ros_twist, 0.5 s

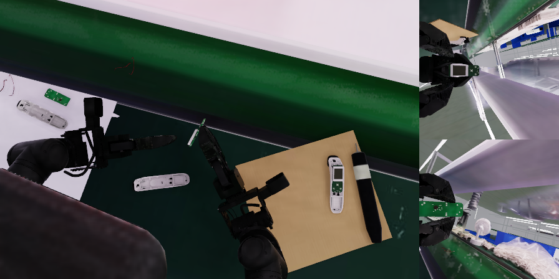R 326 4 180, 61 78 17, 31 -3 -95, 28. L 278 60 164, 49 -86 15, -27 1 96, 47. Camera 175 -85 945, 18 8 -98, 42 -91 0

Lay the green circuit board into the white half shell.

right_twist: {linear: {x: -0.001, y: 0.001, z: 0.000}, angular: {x: 0.00, y: 0.00, z: 0.00}}
right_gripper: {position: 0.000}
left_twist: {linear: {x: 0.034, y: -0.048, z: 0.012}, angular: {x: 0.02, y: 0.03, z: -0.08}}
left_gripper: {position: 0.043}
